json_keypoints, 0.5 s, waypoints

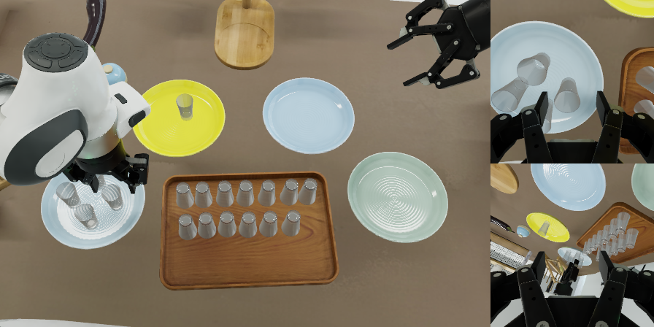R 524 -225 237, -6 71 -71, -84 -41 -34, 62. L 356 234 67, -1 1 -100, 3 -100 -1, 62. Camera -16 3 850, 49 1 -87, 6 -100 2
{"right": {"points": [531.8, -310.0, 321.7, 558.7, -208.4, 250.8, 489.5, -242.4, 223.1]}, "left": {"points": [356.9, 233.1, 187.4, 357.3, 193.6, 67.0, 354.5, 275.2, 67.9]}}

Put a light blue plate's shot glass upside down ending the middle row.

{"right": {"points": [531.9, -310.1, 321.5, 558.8, -208.4, 250.7, 489.7, -242.3, 223.0]}, "left": {"points": [348.2, 237.6, 176.5, 349.6, 197.3, 56.3, 346.8, 279.1, 56.7]}}
